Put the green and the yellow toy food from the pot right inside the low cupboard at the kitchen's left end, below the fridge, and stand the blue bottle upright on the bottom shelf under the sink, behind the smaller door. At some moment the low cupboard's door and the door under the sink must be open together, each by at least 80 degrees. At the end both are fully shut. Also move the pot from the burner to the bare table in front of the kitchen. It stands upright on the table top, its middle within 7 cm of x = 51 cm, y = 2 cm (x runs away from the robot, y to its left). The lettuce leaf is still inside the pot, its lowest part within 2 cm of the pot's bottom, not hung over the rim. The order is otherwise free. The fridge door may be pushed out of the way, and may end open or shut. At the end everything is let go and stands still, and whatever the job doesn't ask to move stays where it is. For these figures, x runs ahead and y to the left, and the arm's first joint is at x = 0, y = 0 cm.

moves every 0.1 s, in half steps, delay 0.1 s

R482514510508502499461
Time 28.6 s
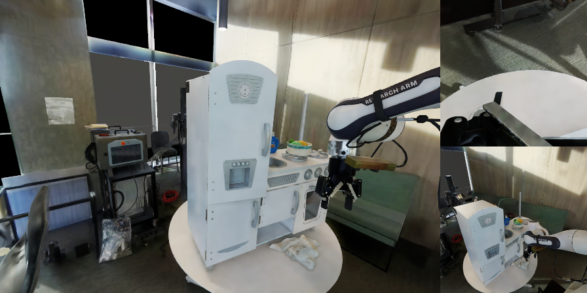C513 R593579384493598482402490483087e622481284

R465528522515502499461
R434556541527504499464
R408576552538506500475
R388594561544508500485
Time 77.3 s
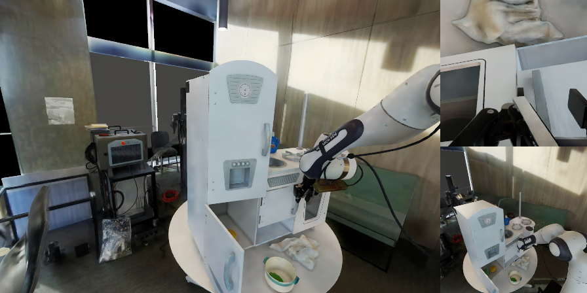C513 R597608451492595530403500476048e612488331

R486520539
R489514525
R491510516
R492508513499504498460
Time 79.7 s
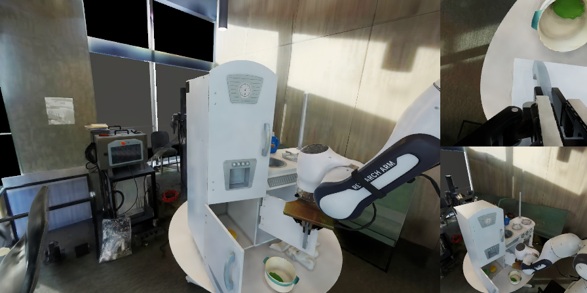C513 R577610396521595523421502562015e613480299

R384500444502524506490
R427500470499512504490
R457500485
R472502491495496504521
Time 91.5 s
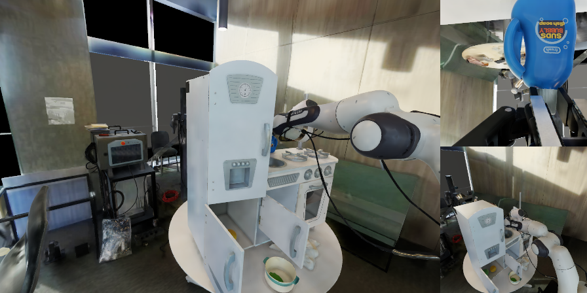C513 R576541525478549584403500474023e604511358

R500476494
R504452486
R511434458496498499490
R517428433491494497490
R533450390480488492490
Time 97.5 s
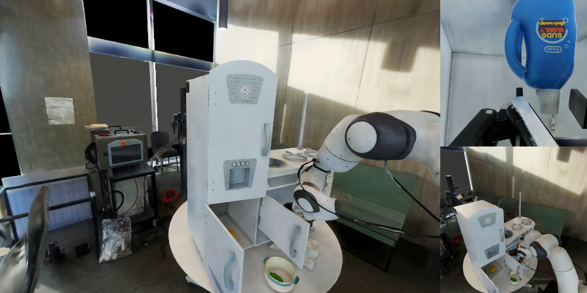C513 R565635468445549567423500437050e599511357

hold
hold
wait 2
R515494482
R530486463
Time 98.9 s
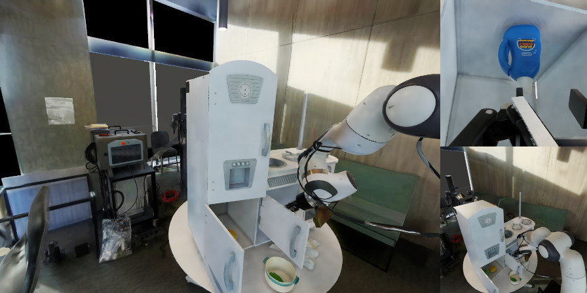C513 R575620448456574550425499434050e602494338

R514472466478504478500
R513470468480506479500
R511462471481506481500
R512456473483508482500
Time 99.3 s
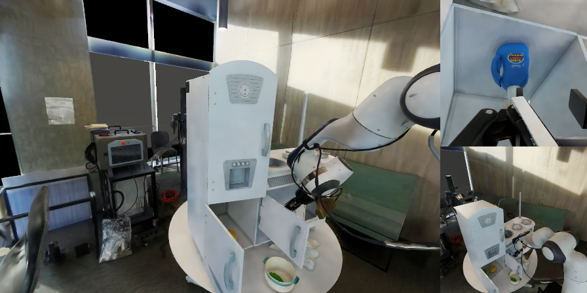C513 R576617442464584539425498434050e603490331

R507450472485510482460
R503448472486510484460
R495442466487510485460
R490436463485512488464
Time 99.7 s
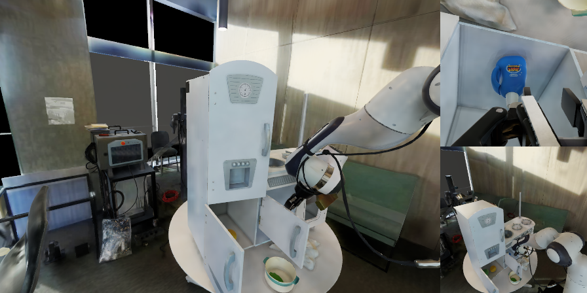C513 R577611437474591533423500437026e605486324

R482424458486514490475
R476414455487518492485
R464398449489524493495
R454384444492528494500
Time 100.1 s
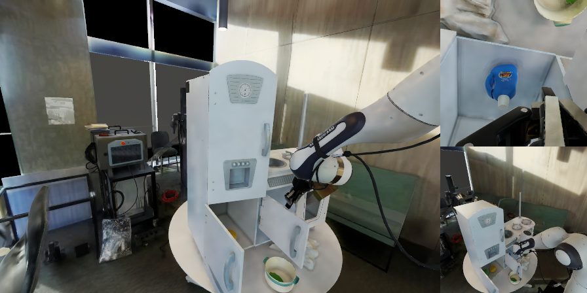C513 R573602430481595526418499443001e611483315

R429380433496534495500
R409380425499538496500
R386404418503542497500
R373426418505544496500
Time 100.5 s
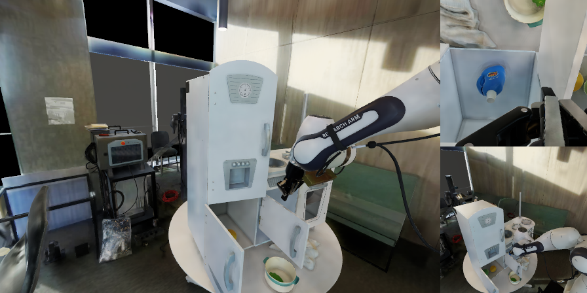C513 R560586418487596525409499458001e616481304

R363458424508546497500
R358480430509546497500
R354494435509544497500
R349498441510544499500
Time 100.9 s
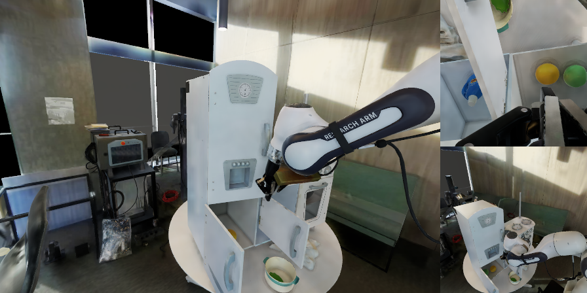C513 R539582402494595530402501478001e614480298

R343498447510544499500
R335496454510544499500
R327498455510544499500
R320500455509546501500
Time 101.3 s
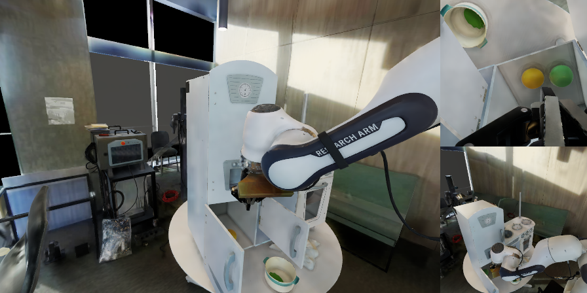C513 R518582389502594535400502499001e607481300

R330524465509546501500
R343548473509546501500
R377582493507546502500
R403608507507544502500
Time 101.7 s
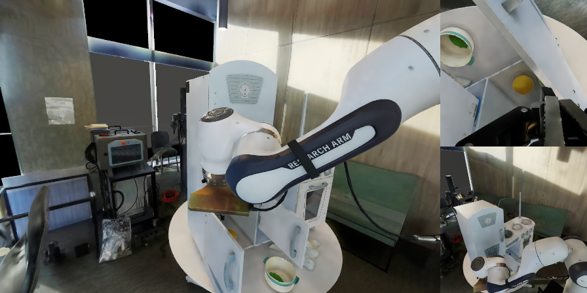C513 R499587379510592538402502521001e596484308

R433602520504534501500
R451586525504526501500
R460548526505518503500
R464516525505510503500
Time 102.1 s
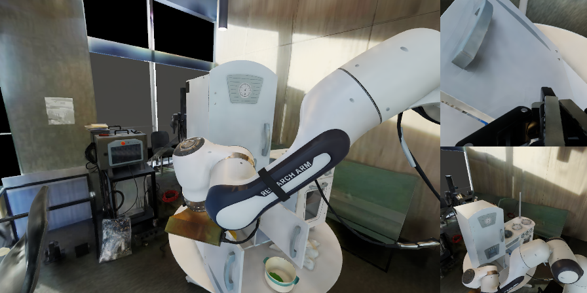C513 R495603379516592537406503535001e586488316

R467496520505506503500
R468490517505502503500
R470490517
R473494515
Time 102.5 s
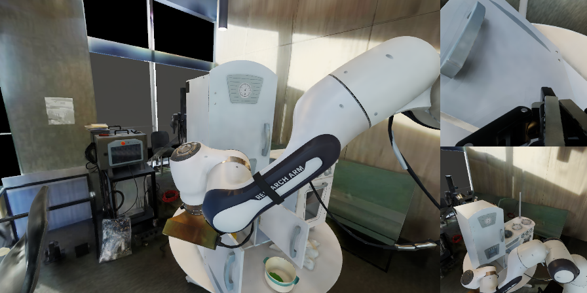C513 R494602380516591537407502536001e584490318

R477496514
R482502510
R489504506
R495504504
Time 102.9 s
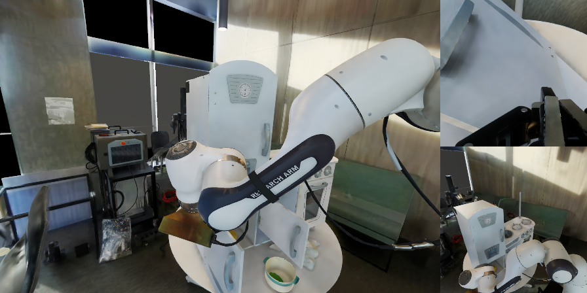C513 R491602382516591538407501537001e583490319

hold
hold
R503496497
R503496497
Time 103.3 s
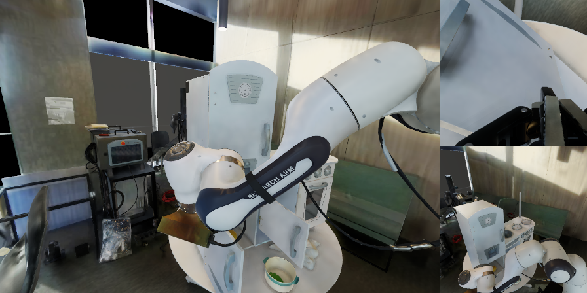C513 R490602382516591538407501537001e582491320

R503496497
R504496499
R504496499
R504496499
R504496499
R504496499
R504498499
R504498499
R504500499
R503502497
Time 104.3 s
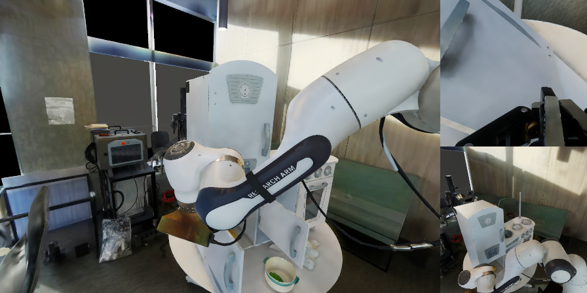C513 R491602382516591539407501537001e582491319

R503502497
R503502497
R516504503
R527504510500498500500
R537502517502496499500
R541502522503494501500
R553504531507484502500
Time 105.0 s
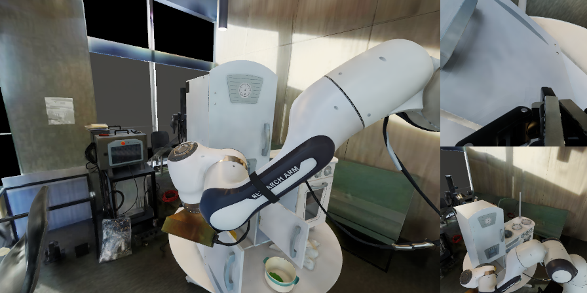C513 R495602384518590539407502538001e584490318

R561508538511476501500
R578516556518464498500
R589520571524458496500
R588522586527454497500
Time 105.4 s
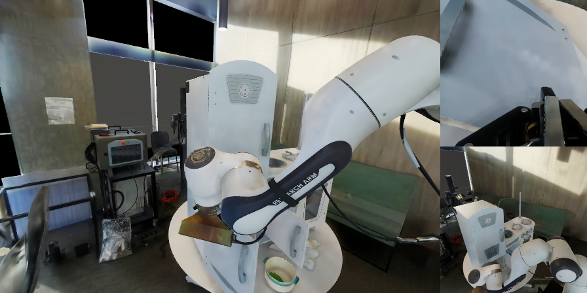C513 R505604391514586550403501525001e589487317

R581524597525452498500
R560524598523454501500
R542524593522456503500
R522524579520460504500
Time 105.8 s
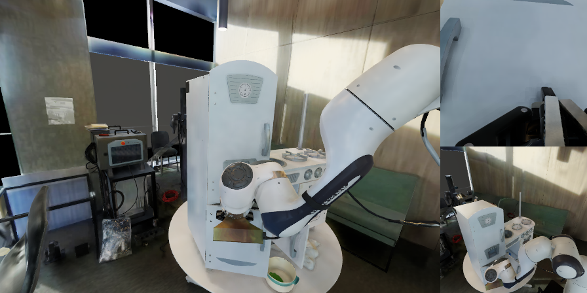C513 R517606408503576564400502502001e593486318

R507526565516462505500
R491526549510472505500
R480526541504480505500
R472520535500488506500
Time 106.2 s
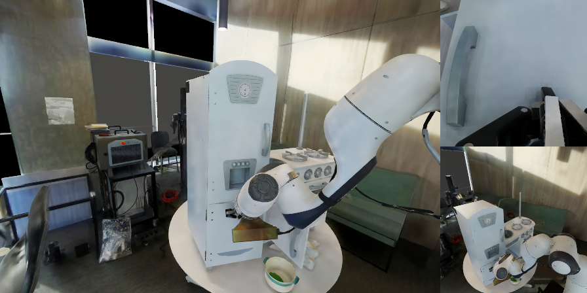C513 R521607416493570571401503488001e594487321

R465516533497492505500
R466516530496494506500
R467518528496494506500
R469518527495494504500
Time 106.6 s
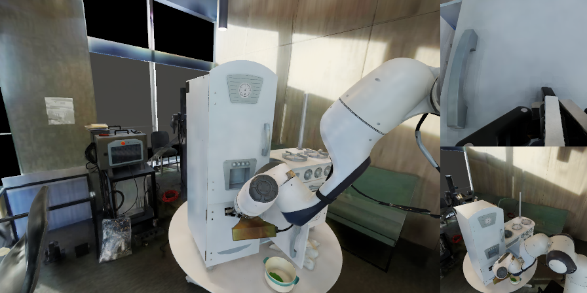C513 R518607420492569572401502487001e593488323

R471518527495494504500
R475518521495494504500
R479518518495494504500
R481518513494494502500
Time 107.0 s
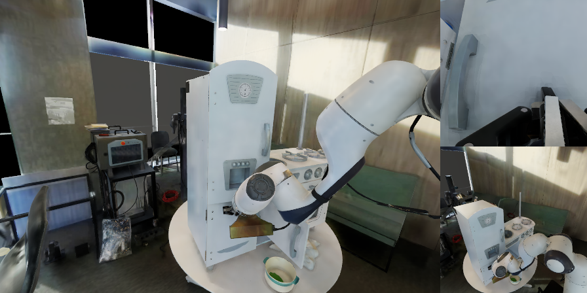C513 R517607421492569572401502487001e592489324

R481516513494494502500
R487502498492496503500
R492488484492496503500
R523480473488506502500
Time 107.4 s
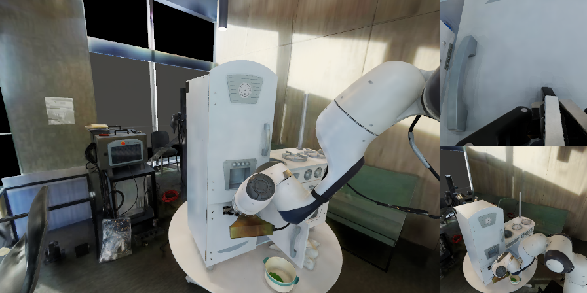C513 R517607421491569571401501486001e593488324

R554474465484514503500
R602478459475524502500
R640484457471534501500
R653488459468536500500
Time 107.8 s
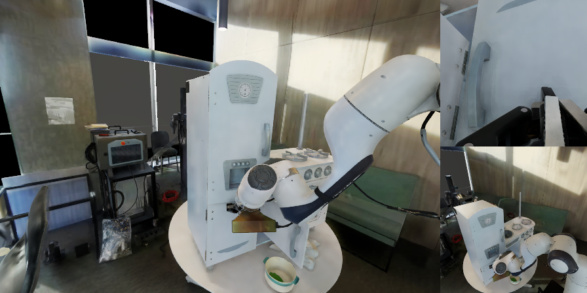C513 R526605419498576565400500498001e597486320

R650492458471534501500
R620494462477528499500
R593496464483522499500
R557498470489512498500
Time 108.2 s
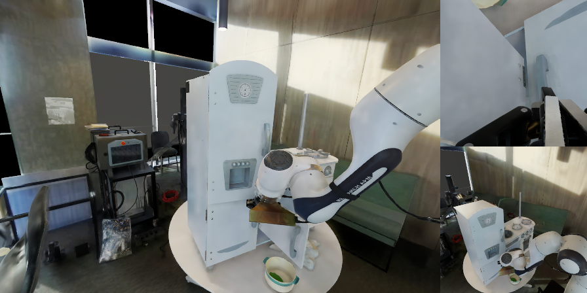C513 R545604416507583555401499514001e604483314

R534500476493506498500
R519502481495504497500
R514502485
R513502487
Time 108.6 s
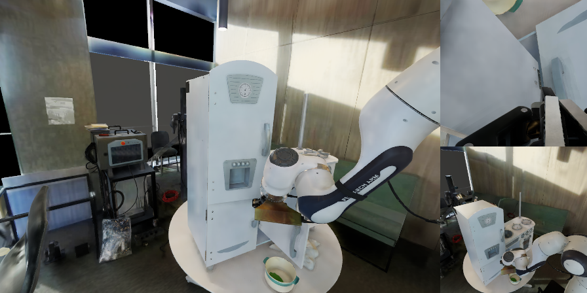C513 R548604415508584554401499516001e606482311

R513502487
R509500489
R506498492
R503498495
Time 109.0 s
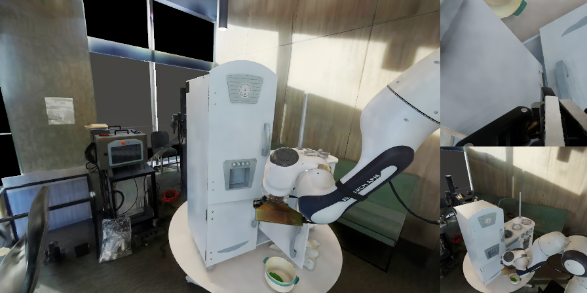C513 R549604414510585552402500517001e606482311

hold
hold
hold
hold
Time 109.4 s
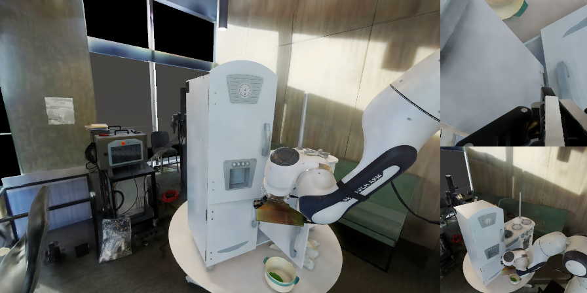C513 R549604413510585552402501517001e607482310

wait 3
R511502507
R523502513498498501500
R536502519
R541502522499496503500
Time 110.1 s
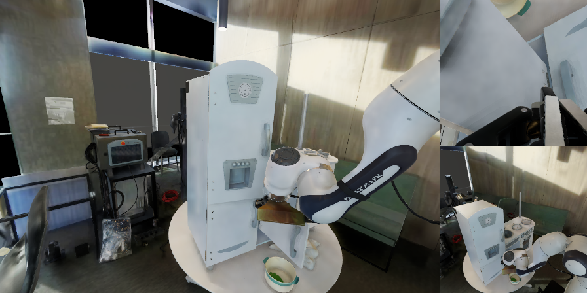C513 R552604415511585552402502518001e607482310

R547504526499490504500
R550506530501486504500
R563510550501476504500
R572514571501468504500
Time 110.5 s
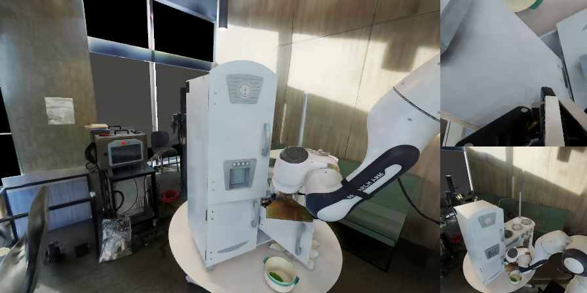C513 R560604419509585551401502513001e609482312

R567518593501464504500
R558524609501462502500
R533528609501462502500
R511530608501464502500
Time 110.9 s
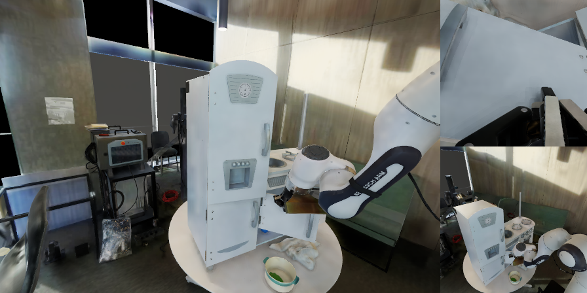C513 R571605431499586552400501496001e610483317

R491526592503472501500
R482522578503480501500
R474516561503486503500
R471510552503492503500
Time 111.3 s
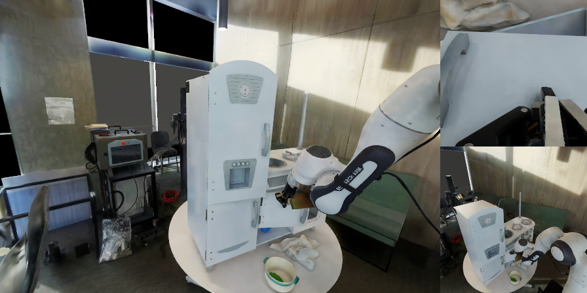C513 R572608440494586551401502485001e609486325

R475506544503494503500
R476506542503496503500
R480506541
R481506538
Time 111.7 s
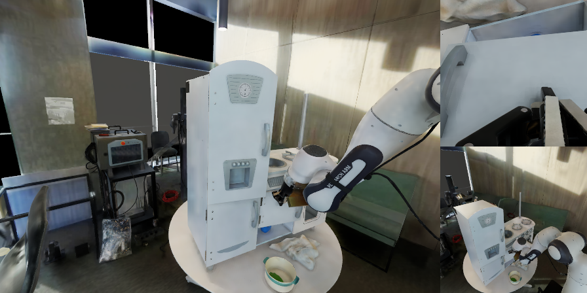C513 R570608444493586551401501484001e607487328

R486506532
R488506527
R491506522
R492506520
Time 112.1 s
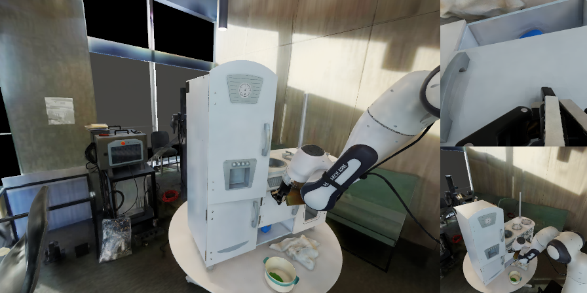C513 R569608446492586551401501483001e607488329

R492506520
R491506518
R495504497
R499500477
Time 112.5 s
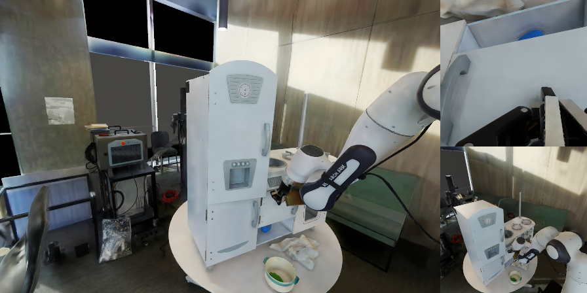C513 R569609446492586551401501483001e607488330

R516504446503498501540
R533508417503500501540
R557518401501502502540
R573518397501502504540
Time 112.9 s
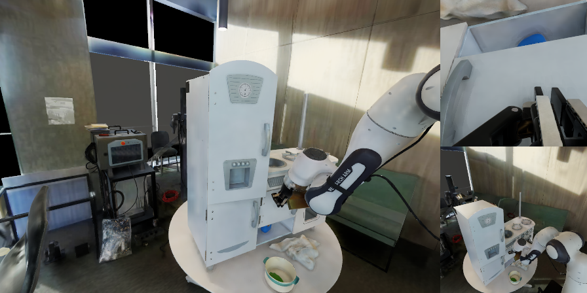C513 R572612442492585552402502482024e608488329

R567512410499502504540
R553508425499504504540
R527500442499504504540
R506494456499502504535
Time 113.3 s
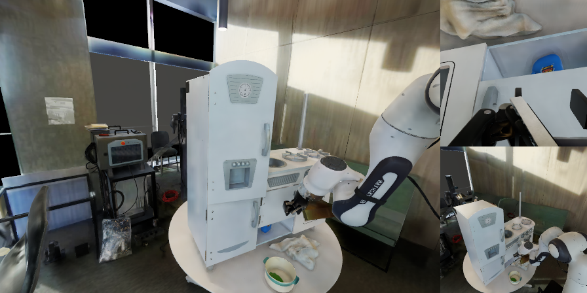C513 R583615434492585552402502482062e610487327

R494492464499502504526
R493492467499502504516
R495492466499502504507
R497492467
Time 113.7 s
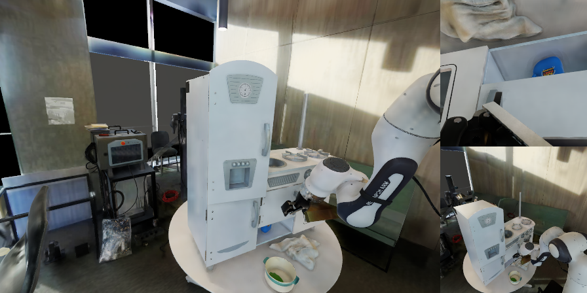C513 R582615433492585552402502482088e610486326

R499490473
R501492478
R500494487
R501498496
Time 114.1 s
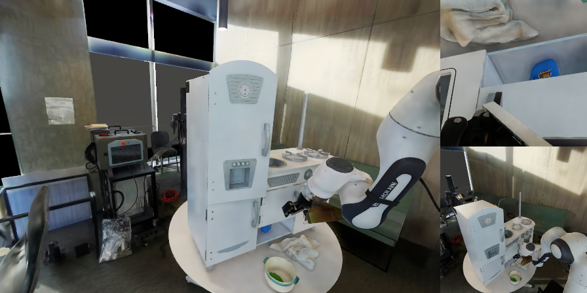C513 R582614430491585552401500483088e611486324

hold
R499504504
R499504504
R499504504
R499504504
R499504504
R499504504
R499504504
R499504504
R499504504
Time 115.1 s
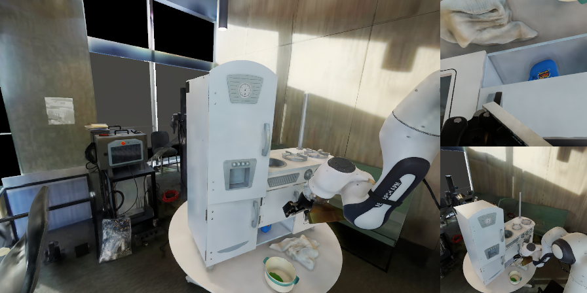C513 R582614429491585552401500483088e611485323

R500502506
R500500506
R500498506
R499498504
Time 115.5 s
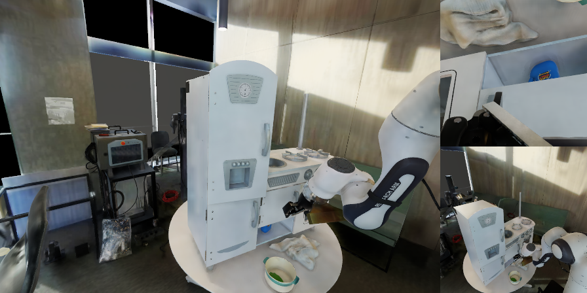C513 R582614429491585552401500483088e611485324

hold
hold
hold
hold
